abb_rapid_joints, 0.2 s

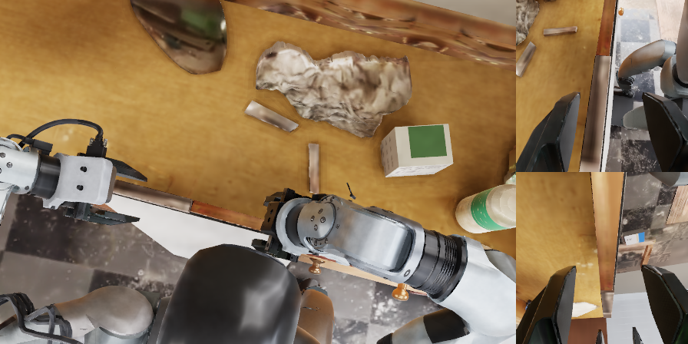R joints -131 -59 64 -22 -61 -73 -8, 161 15 193, -3 45 -89, -100 2 4, 46. L joints 124 68 121 -24 -84 -14 -80, 142 179 210, 9 -76 -64, -99 -13 1, 46. Camera 101 3 897, 17 5 -98, 29 -96 0
T_ROB_R: MoveAbsJ [-131.0,-59.1,64.1,-22.3,-60.7,-72.6,-8.3], vmax, fine, tool0;
T_ROB_R: g_MoveTo 45.6;
T_ROB_L: MoveAbsJ [124.4,68.5,120.9,-24.3,-84.3,-14.4,-80.1], vmax, fine, tool0;
T_ROB_L: g_MoveTo 46.0;

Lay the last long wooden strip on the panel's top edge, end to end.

T_ROB_R: MoveAbsJ [-126.0,-69.6,57.5,-30.8,-67.3,-73.2,-16.4], vmax, fine, tool0;
T_ROB_L: g_MoveTo 45.9;
